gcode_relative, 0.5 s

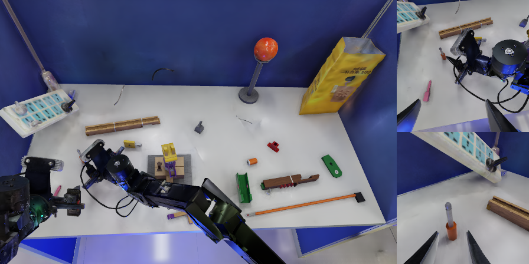R 408 270 60, 56 78 -27, 81 -58 -1, 31. L 243 264 235, 72 -10 -69, -14 -99 0, 71. Camera -2 9 853, 54 -10 -84, -6 -99 8

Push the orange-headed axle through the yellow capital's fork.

T1 G91 G1 X0.3 Y0.5 Z-1.8 A0.0 B0.0 C0.0 S31.7
T2 G91 G1 X0.0 Y0.0 Z0.0 A0.0 B0.0 C0.0 S72.1
